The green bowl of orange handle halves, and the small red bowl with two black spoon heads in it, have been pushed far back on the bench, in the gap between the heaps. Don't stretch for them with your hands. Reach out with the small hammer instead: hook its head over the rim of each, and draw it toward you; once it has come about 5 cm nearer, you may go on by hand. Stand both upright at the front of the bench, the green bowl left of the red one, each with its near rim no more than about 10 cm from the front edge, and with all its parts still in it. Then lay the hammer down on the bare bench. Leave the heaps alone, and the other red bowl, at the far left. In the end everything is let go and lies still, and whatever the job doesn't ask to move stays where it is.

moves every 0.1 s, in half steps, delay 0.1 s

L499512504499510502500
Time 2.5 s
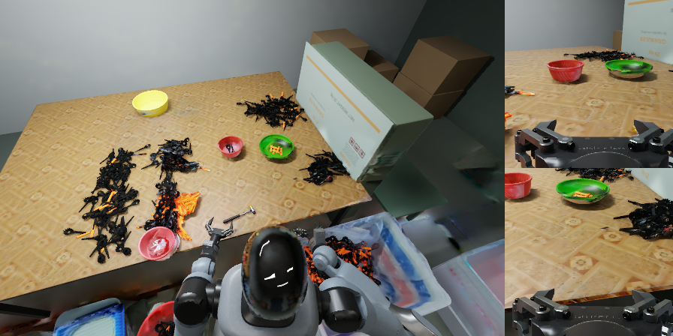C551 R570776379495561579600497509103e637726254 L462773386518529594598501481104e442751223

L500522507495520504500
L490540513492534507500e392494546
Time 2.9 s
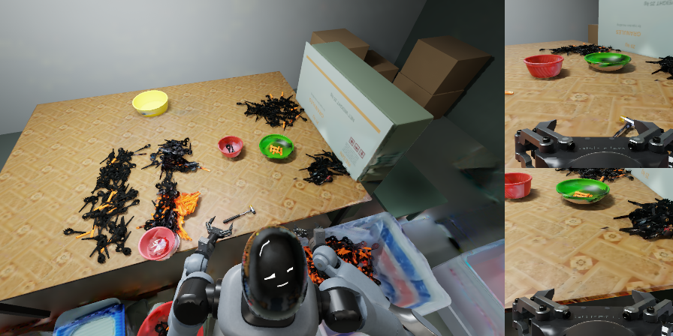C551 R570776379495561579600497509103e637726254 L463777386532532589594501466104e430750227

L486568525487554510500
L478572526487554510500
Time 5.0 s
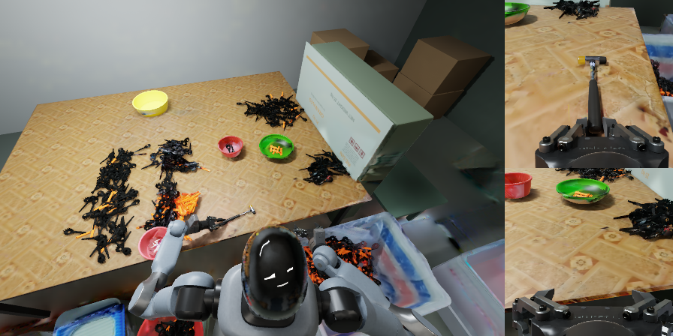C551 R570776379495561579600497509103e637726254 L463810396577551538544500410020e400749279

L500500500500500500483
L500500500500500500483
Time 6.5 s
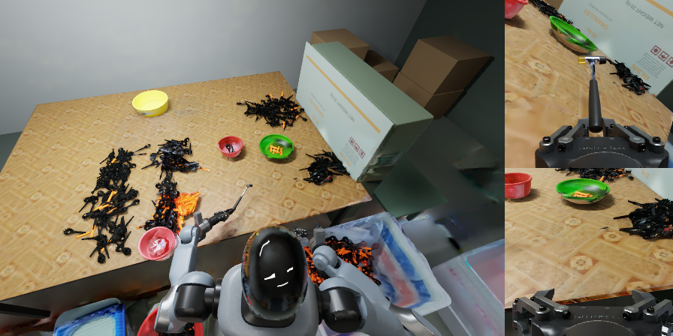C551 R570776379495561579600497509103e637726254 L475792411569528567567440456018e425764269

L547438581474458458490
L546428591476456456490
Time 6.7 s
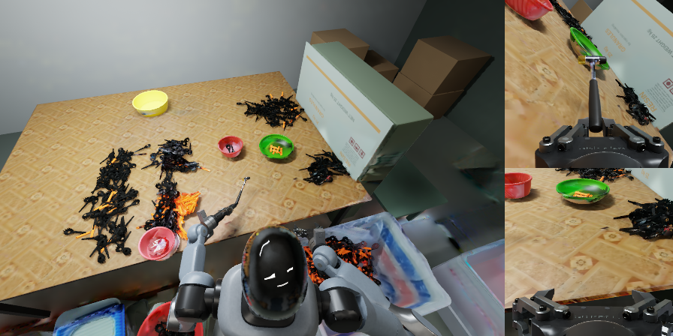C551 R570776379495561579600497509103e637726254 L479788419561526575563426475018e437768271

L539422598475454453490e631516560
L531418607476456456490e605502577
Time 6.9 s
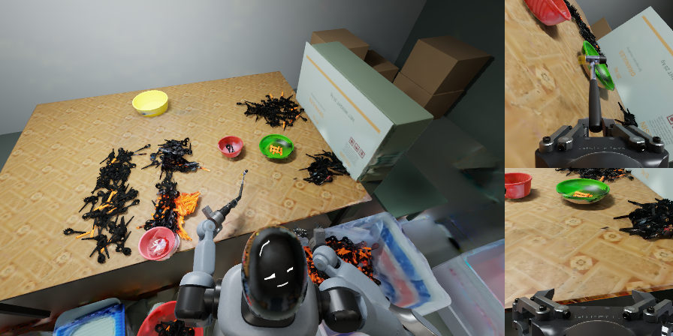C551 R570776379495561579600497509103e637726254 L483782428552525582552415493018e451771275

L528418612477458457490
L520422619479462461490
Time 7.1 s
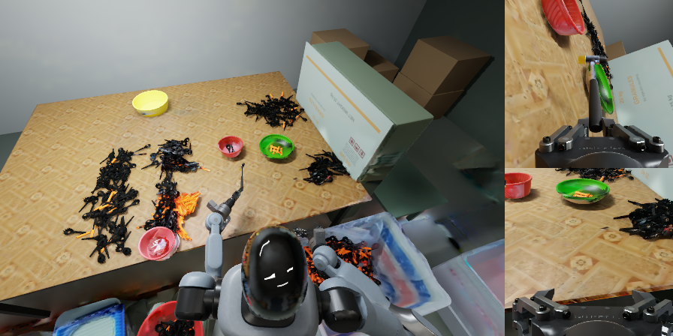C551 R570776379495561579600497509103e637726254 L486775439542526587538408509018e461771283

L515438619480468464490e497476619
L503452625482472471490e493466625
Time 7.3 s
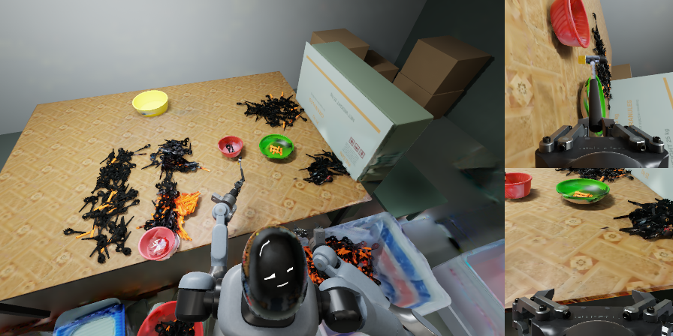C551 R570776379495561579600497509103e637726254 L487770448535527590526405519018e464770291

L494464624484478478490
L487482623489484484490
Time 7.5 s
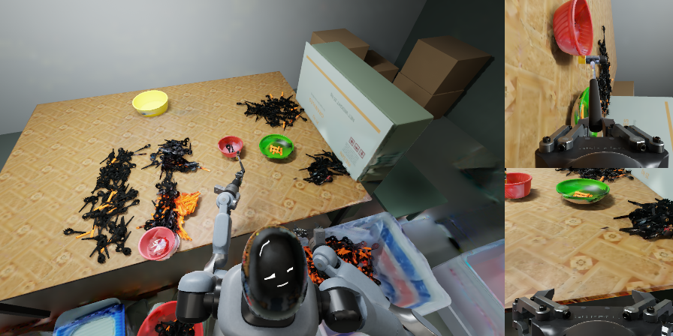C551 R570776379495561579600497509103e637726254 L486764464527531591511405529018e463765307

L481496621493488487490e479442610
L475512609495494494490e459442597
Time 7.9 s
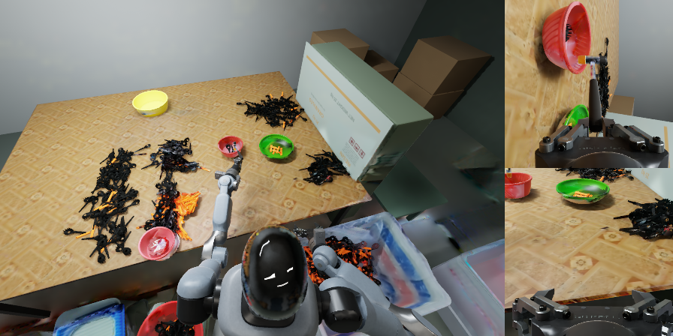C551 R570776379495561579600497509103e637726254 L482762487523532592502405533018e460755328

L487516550
L493508525e472478524
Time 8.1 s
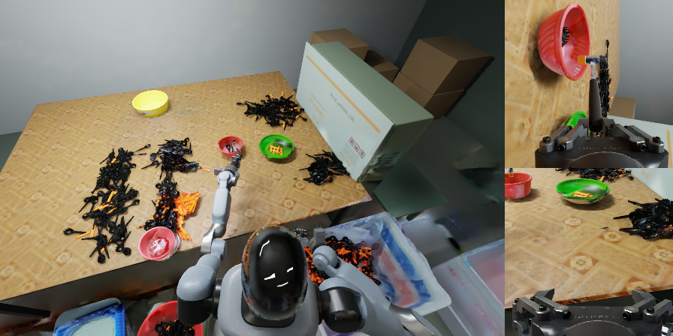C551 R570776379495561579600497509103e637726254 L480764493523533592502406533018e458750333

L497500508e474490511
hold
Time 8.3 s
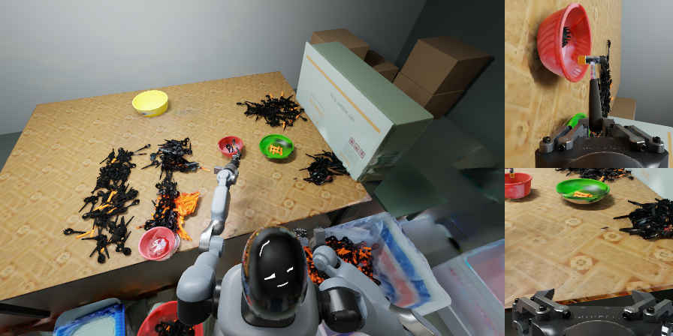C551 R570776379495561579600497509103e637726254 L480765495523533591501406534018e456748335

L504496501
L502496501
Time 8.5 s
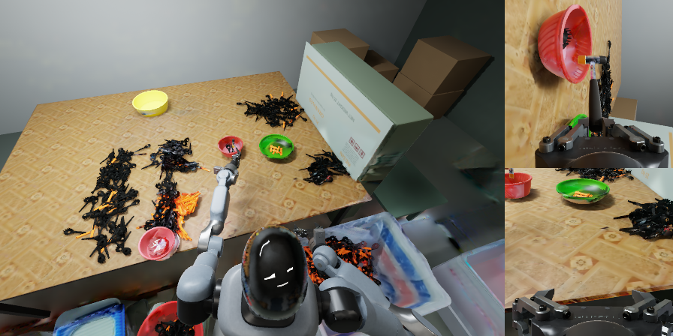C551 R570776379495561579600497509103e637726254 L479765495523533591502406534018e455748336

L502496501
L502496501
L502496501
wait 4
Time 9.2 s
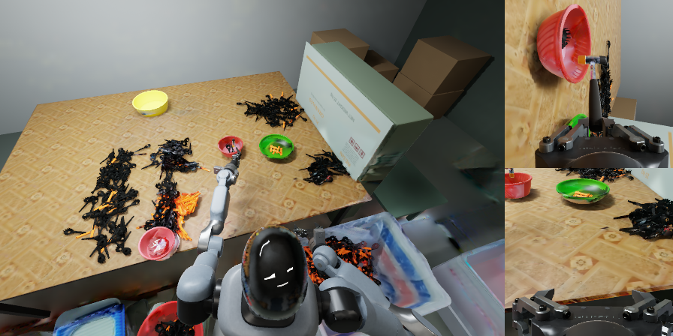C551 R570776379495561579600497509103e637726254 L480765496523533592502406534018e455748336

hold
L500518503
L499536504
L503558500
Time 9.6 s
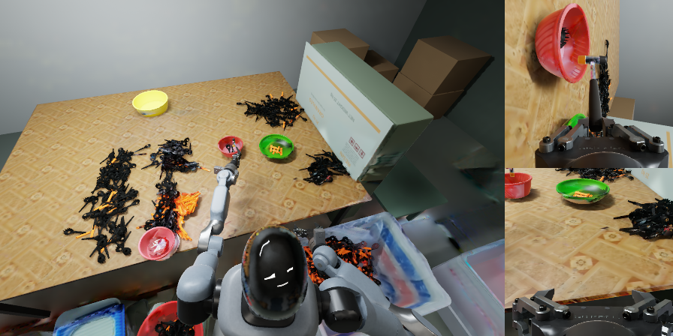C551 R570776379495561579600497509103e637726254 L480766496523532592501405533018e456748336

L504564495e481500498
L515546481e475510486
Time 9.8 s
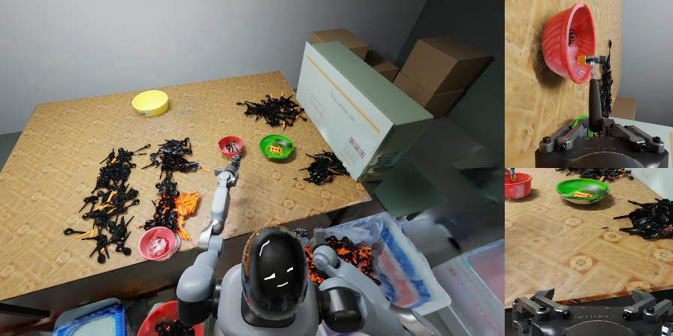C551 R570776379495561579600497509103e637726254 L481771496523532592501405532018e455748336

L513528470
L521506466
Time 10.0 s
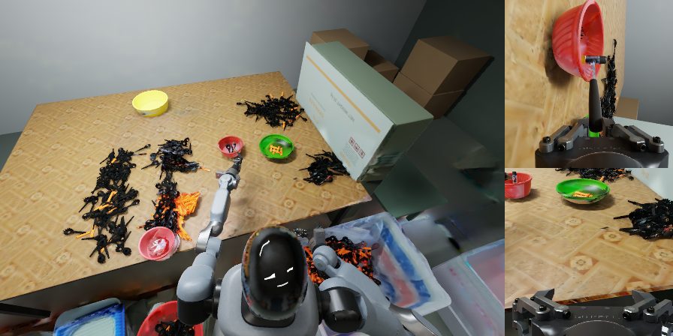C551 R570776379495561579600497509103e637726254 L482776494523533592501406534018e453749334

L522498464500502500490
L525498451500510500490e461522465
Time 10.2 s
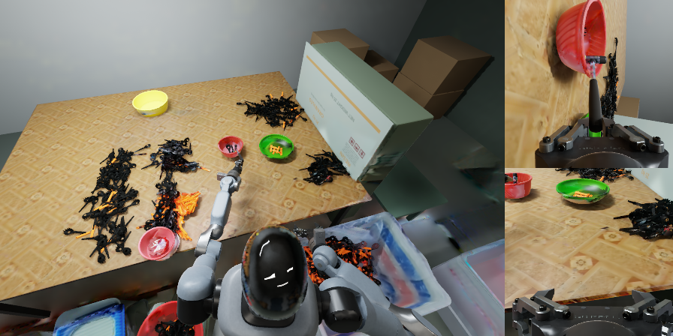C551 R570776379495561579600497509103e637726254 L484776491523533591502406534018e452751331

L523498440500516500490e445522460
L520500427500518503490
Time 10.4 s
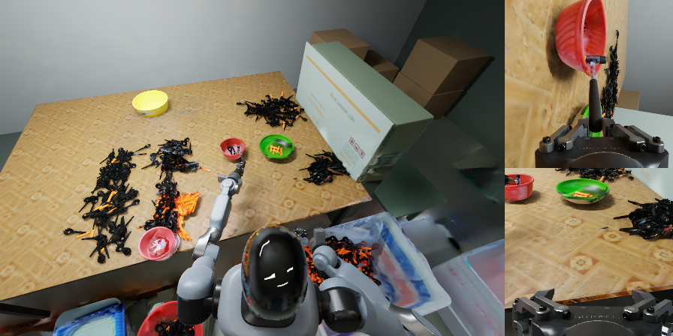C551 R570776379495561579600497509103e637726254 L487776486528533590502406534018e449754328

L531498420500522503490
L536498420499522502490
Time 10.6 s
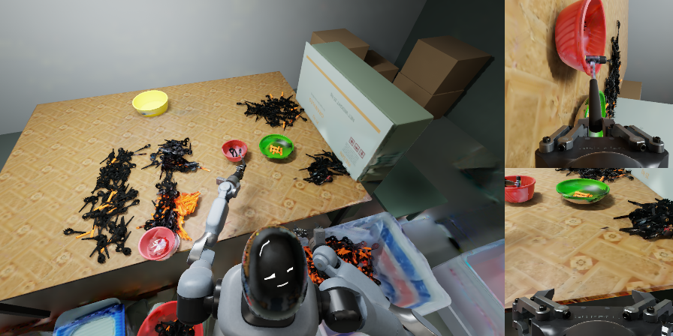C551 R570776379495561579600497509103e637726254 L489776478533533588506406534018e444756323

L531496423500520500490
L534494423500522500490e452510458
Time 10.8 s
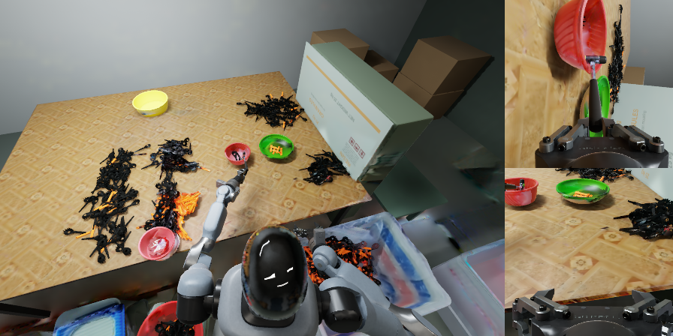C551 R570776379495561579600497509103e637726254 L493776470540534585508406534018e440759318

L533498424499520502490e452506461
L533498427500520503490
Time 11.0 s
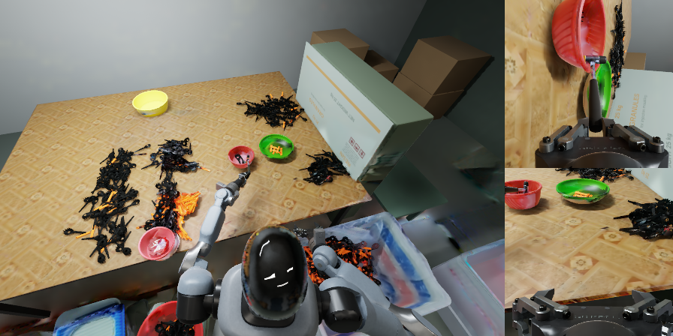C551 R570776379495561579600497509103e637726254 L496775463546534582511406533018e436760314

L540498425500522500490
L536500427499520502490
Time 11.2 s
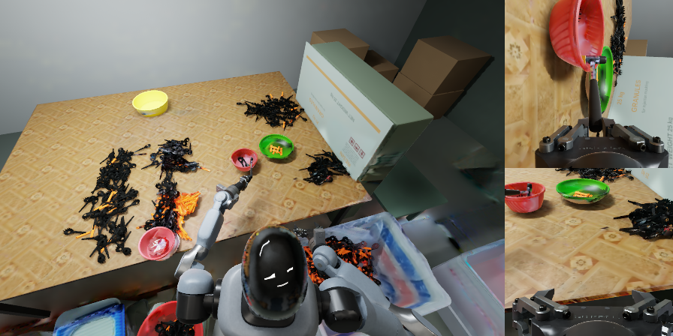C551 R570776379495561579600497509103e637726254 L501775455552534578513406532018e433760310

L535500431499518502490
L539498432500520500490
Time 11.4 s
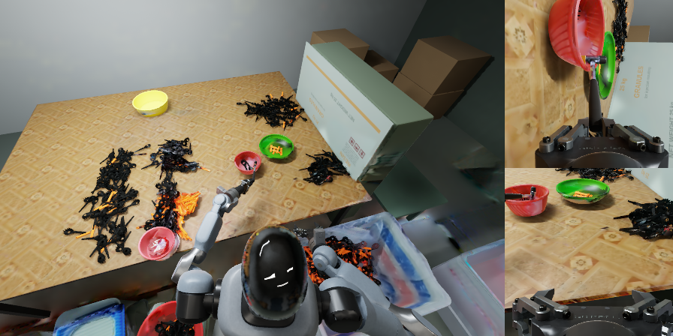C551 R570776379495561579600497509103e637726254 L504775448558535574516406531018e430761307

L538500434499520502490
L537502435499520502490
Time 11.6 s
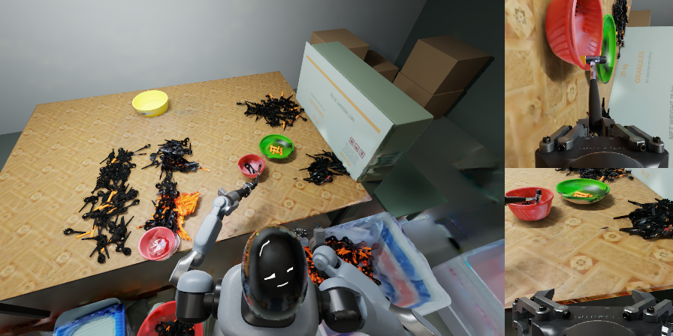C551 R570776379495561579600497509103e637726254 L508775442563535570518406530018e429761304

L540500435499520502490
L539502436499520502490
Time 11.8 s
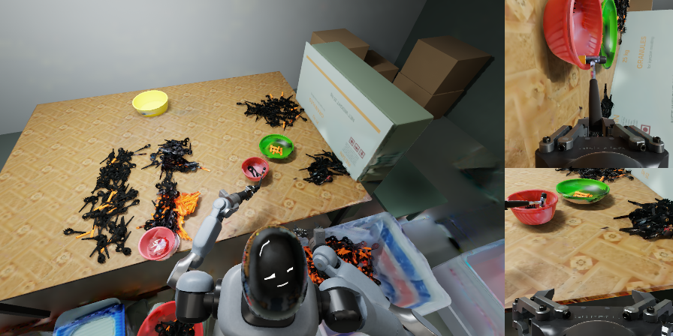C551 R570776379495561579600497509103e637726254 L513774435568535565521407529018e427761303

L541500440499520502490
L542502442499520502490
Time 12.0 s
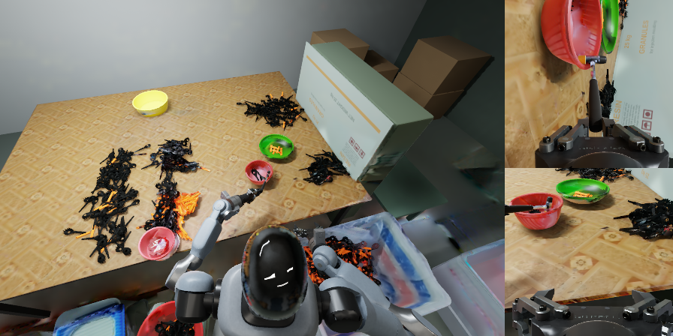C551 R570776379495561579600497509103e637726254 L517774429572536560523407528018e426761301

L542502442500520500490
L542502444499520502490
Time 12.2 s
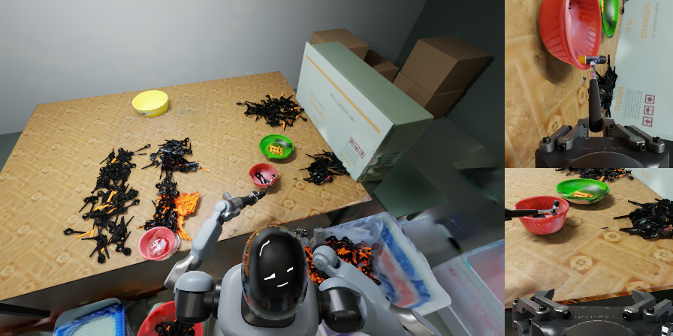C551 R570776379495561579600497509103e637726254 L522774423576536554525407526018e425761301

L543502447499518502490e477486507
L544498448499518502490e473482515
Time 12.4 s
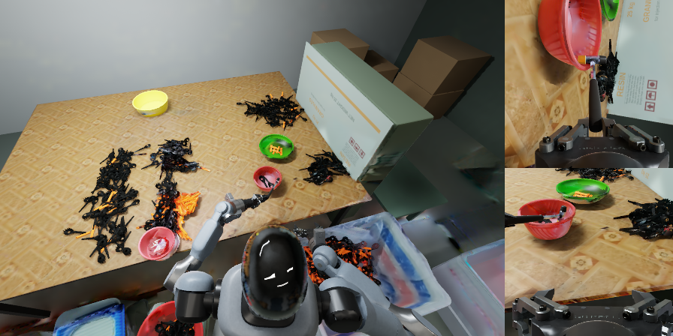C551 R570776379495561579600497509103e637726254 L526774417580536548527407525018e424760301

L543498450499520502490
L548498451500520500490
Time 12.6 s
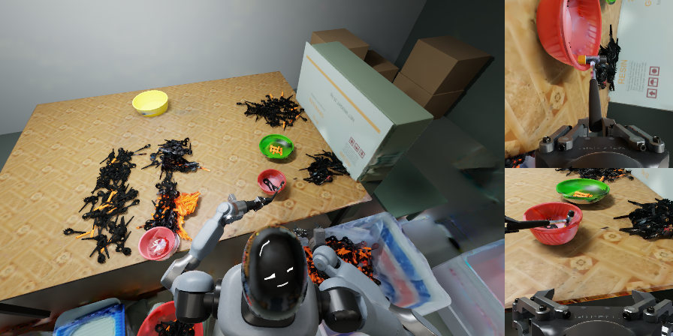C551 R570776379495561579600497509103e637726254 L531774412583537543529407523018e421759302

L548500454500520500490
L551500453499520502490e487482530
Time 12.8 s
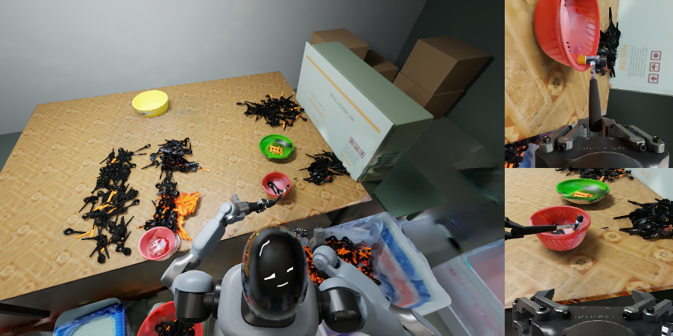C551 R570776379495561579600497509103e637726254 L536774407586537537531407521018e421758304

L551500456499520502490e484476538
L544502463499518502490
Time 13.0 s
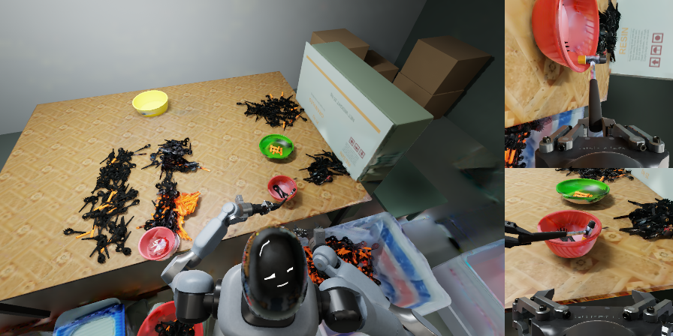C551 R570776379495561579600497509103e637726254 L542773402588537530532407519018e421757306

L545502464499516502490
L534502475499512502490
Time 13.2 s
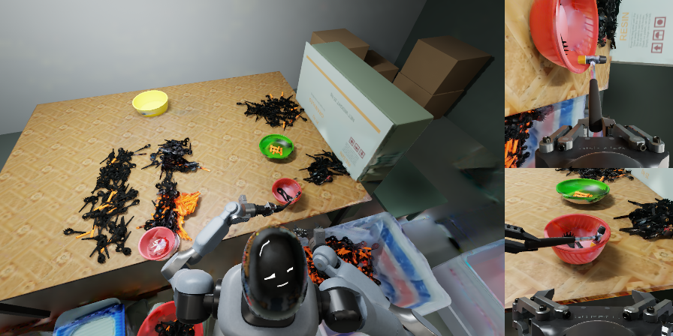C551 R570776379495561579600497509103e637726254 L546773398590537524534407517018e421755309

L525502481500510500490e487478530
L508504493e480478523
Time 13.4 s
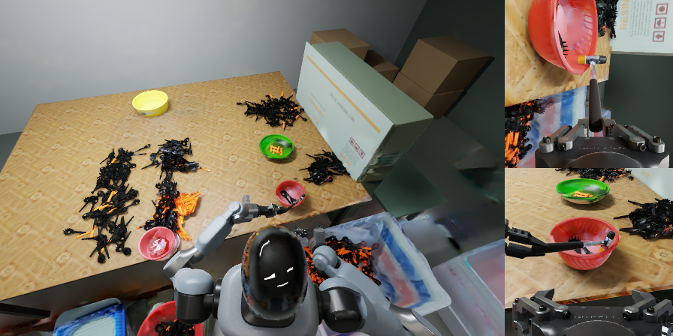C551 R570776379495561579600497509103e637726254 L550773395591537520534407516018e422755311

L497506500
L498504503
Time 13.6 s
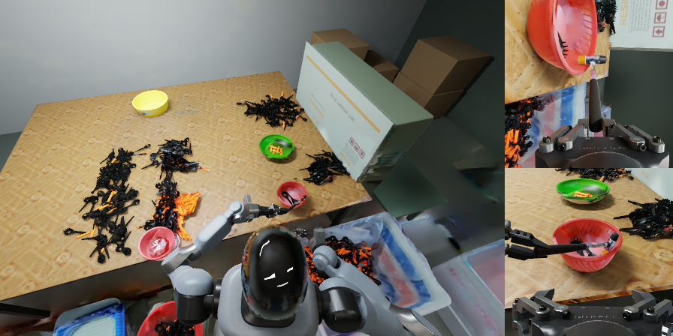C551 R570776379495561579600497509103e637726254 L551773394591537519535407515018e420753314

L498502503
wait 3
L495482504
L492462507
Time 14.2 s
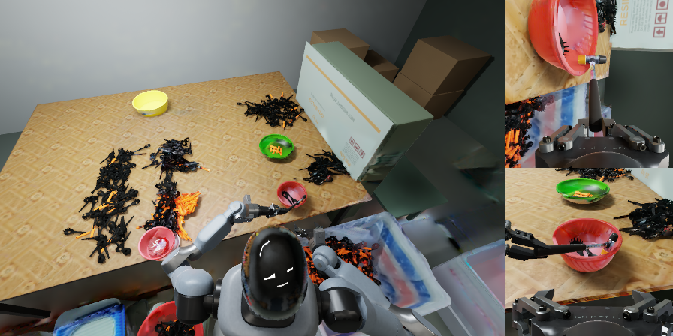C551 R570776379495561579600497509103e637726254 L551773395591538519535408515018e420752314

L489436512
L487424513e474464531
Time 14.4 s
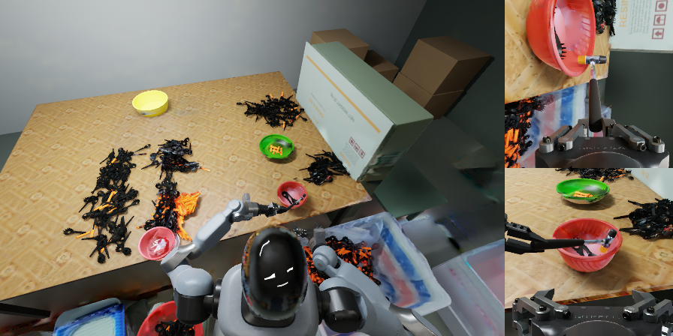C551 R570776379495561579600497509103e637726254 L550769395591538519535408516018e419751315

L486438537503490500490e479470527
L485458559503480500490
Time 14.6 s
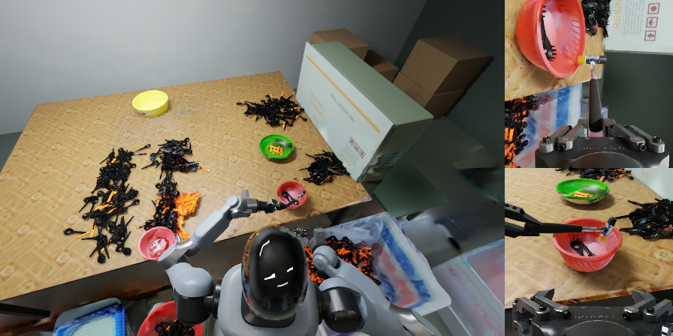C551 R570776379495561579600497509103e637726254 L548762398590537521534408516018e417748318

L490488573501472498490
L490502588502468497490
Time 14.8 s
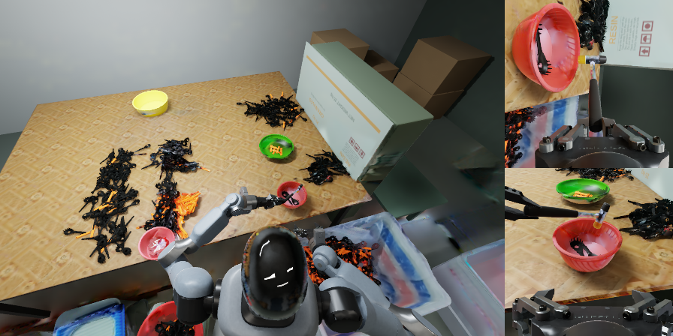C551 R570776379495561579600497509103e637726254 L546759405588537529533407519018e417748319

L492512592501466498490
L492516597500466500490
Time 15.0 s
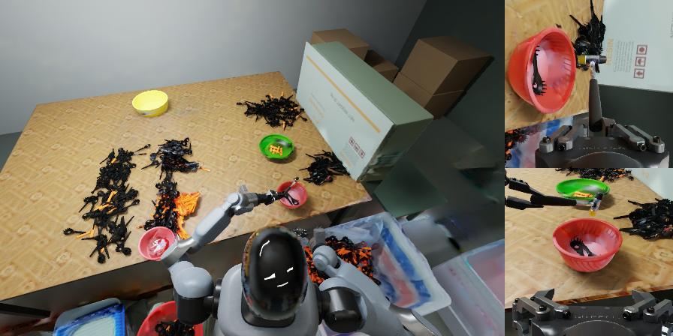C551 R570776379495561579600497509103e637726254 L545759415584536540530407522018e420749320

L496510600502466497490
L495510605502466497490e563520513
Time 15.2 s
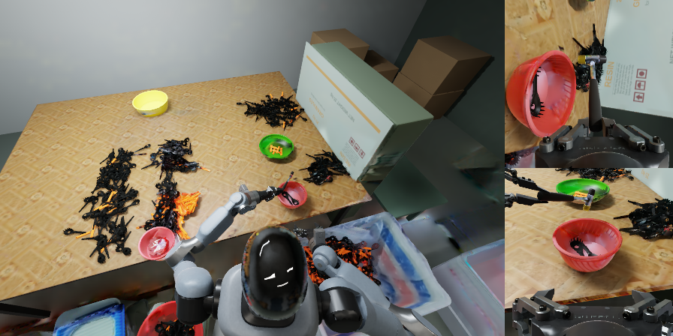C551 R570776379495561579600497509103e637726254 L545761425579536550526407525018e424751321

L494516606501466498490e571518519
L497516609501466498490
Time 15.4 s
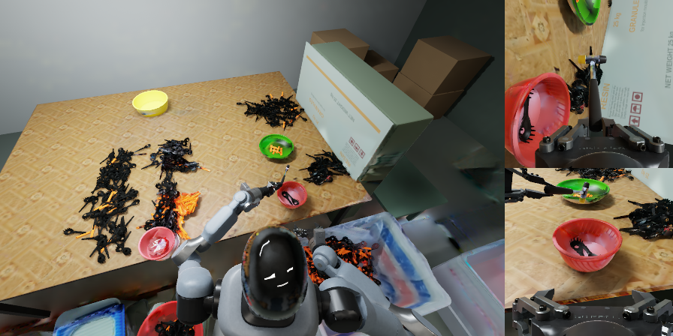C551 R570776379495561579600497509103e637726254 L544762436572534560522406527018e431752323

L492516612501470498490
L488516614501474498490
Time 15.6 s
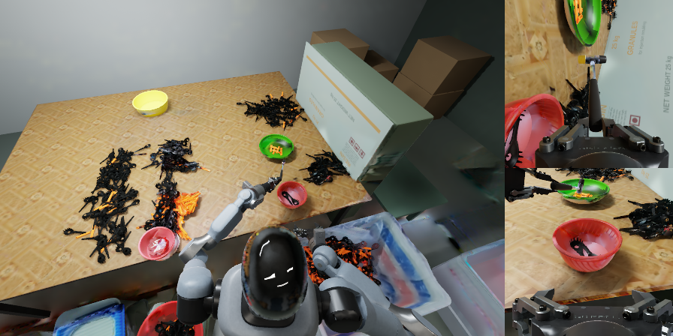C551 R570776379495561579600497509103e637726254 L544763447565534568518406529018e438753325

L477520616500478500490
L473522615500482500490
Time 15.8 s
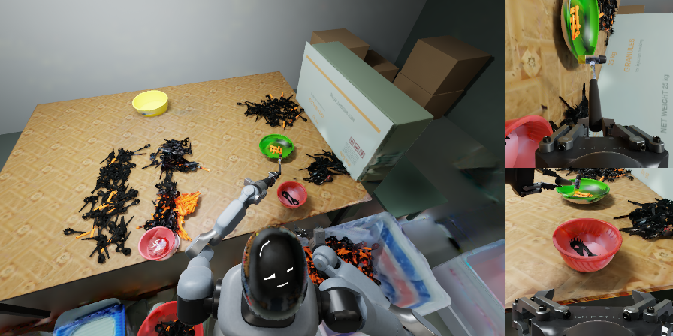C551 R570776379495561579600497509103e637726254 L543764458560533573515406530018e444751330

L464522613499488502490
L459526610499492502490
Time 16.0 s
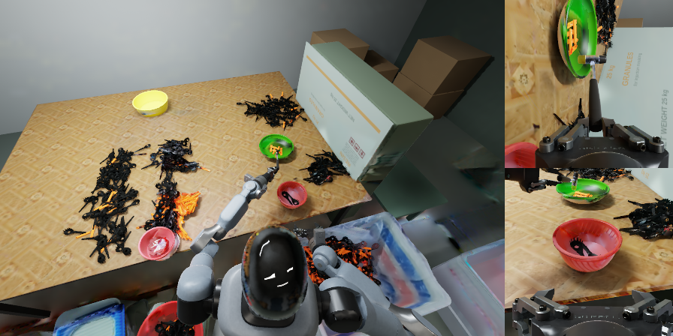C551 R570776379495561579600497509103e637726254 L540766469556532576513406530018e449748335

L455524602
L459526590e528434559
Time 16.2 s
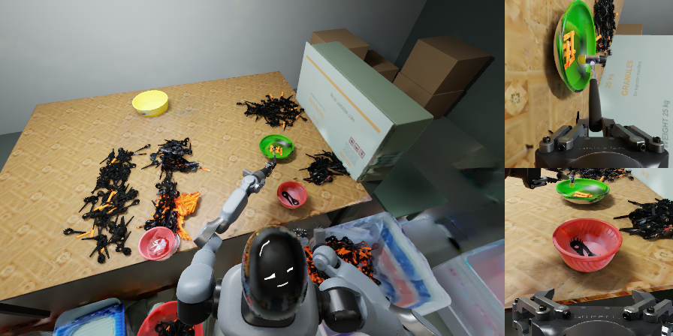C551 R570776379495561579600497509103e637726254 L537767480554532578513405530018e453743341

L467522566e522442547
L474516548
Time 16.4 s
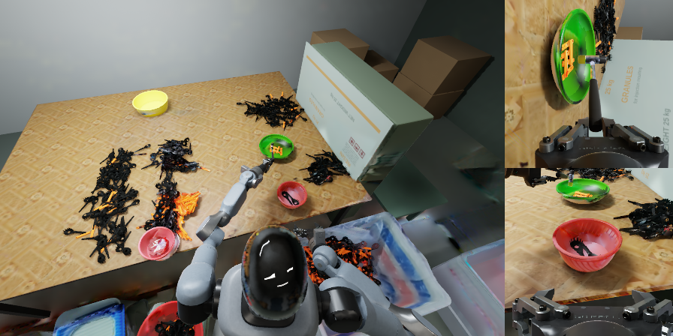C551 R570776379495561579600497509103e637726254 L534769488554532578512405530018e455737346

L489512522
L495506506
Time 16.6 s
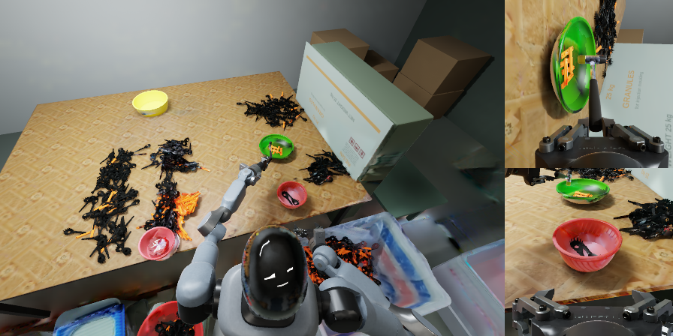C551 R570776379495561579600497509103e637726254 L531770492553533578513406531018e457733349

hold
hold
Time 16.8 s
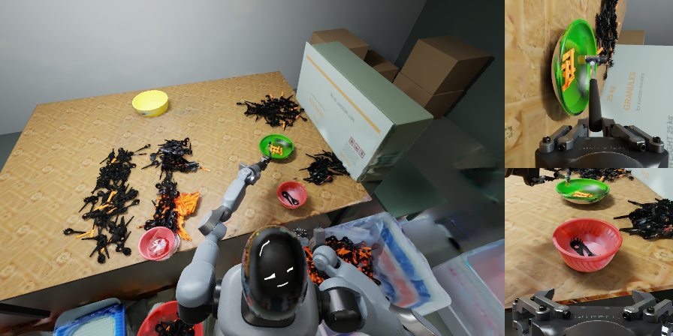C551 R570776379495561579600497509103e637726254 L531771492553533578513406531018e457733349

hold
L503518500
L501538498
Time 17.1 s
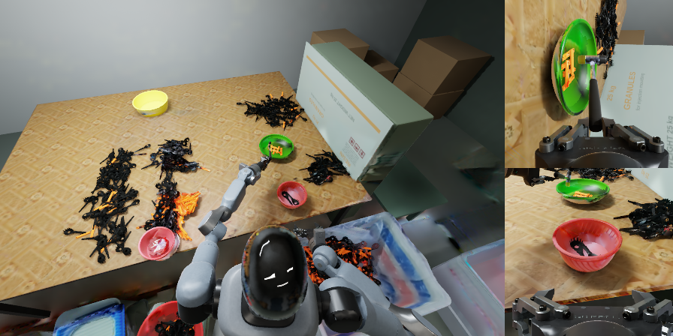C551 R570776379495561579600497509103e637726254 L531771492553532578513406531018e458733349

L493554492
L486554489
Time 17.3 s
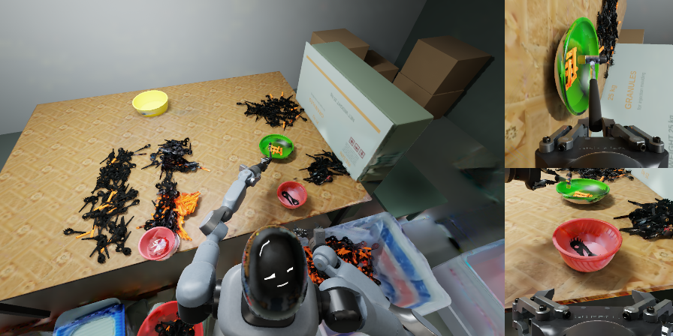C551 R570776379495561579600497509103e637726254 L531774492554532578512406530018e459733349

L479538479
L472518471
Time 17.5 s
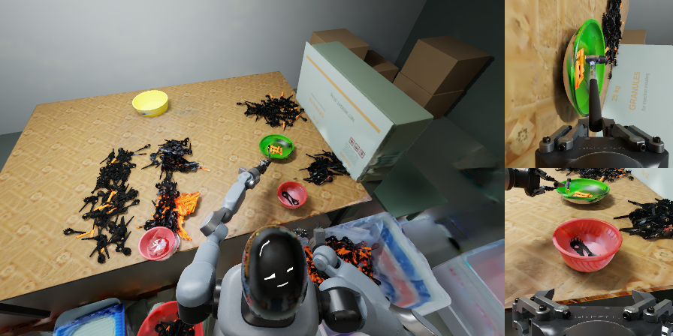C551 R570776379495561579600497509103e637726254 L530779491553533578513406531018e458734348

L469498461
L474492452e427532464
